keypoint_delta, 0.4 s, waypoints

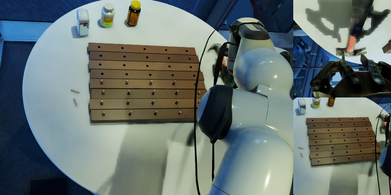R 510 795 723, -8 72 69, -99 -1 -11, 48. Camera 850, 19 85 49, 98 -21 0

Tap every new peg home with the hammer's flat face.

R500525512496496502505497503
